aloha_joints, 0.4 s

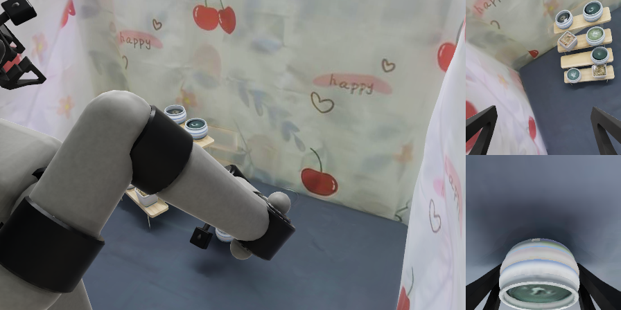R joints -34 28 -58 -82 -80 -28 -55, 466 -78 20, 27 -4 -96, 11 99 -1, 63. L joints -152 100 -117 -134 89 56 7, 272 257 492, 76 2 -65, -31 -86 -39, 89. Camera -208 -458 818, 71 39 -58, 48 -88 0
[-2.659, 1.752, -2.040, -2.347, 1.557, 0.982, 0.125, 0.99, -0.586, 0.489, -1.020, -1.428, -1.397, -0.497, -0.958, 0.70]

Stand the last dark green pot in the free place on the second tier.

[-2.659, 1.752, -2.040, -2.347, 1.557, 0.982, 0.125, 1.00, -0.595, 0.502, -1.018, -1.452, -1.374, -0.493, -0.979, 0.24]
